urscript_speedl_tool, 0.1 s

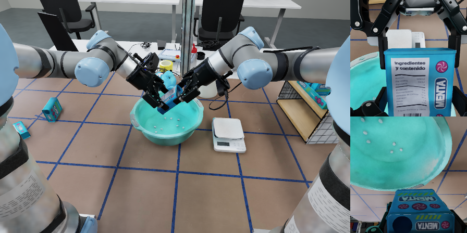R 7 426 587, -72 70 4, -5 1 -100, 81. L -18 455 588, 70 71 -4, -6 0 -100, 87. Camera 674, 1 67 74, 100 -1 0

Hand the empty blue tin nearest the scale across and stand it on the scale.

speedl(in_tool([0.049, -0.014, -0.042, -0.20, 0.20, -0.45]), a=5) # right
rq_move(137) # right
speedl(in_tool([-0.057, -0.016, -0.153, -0.15, -0.12, 0.18]), a=5) # left
rq_move(0) # left
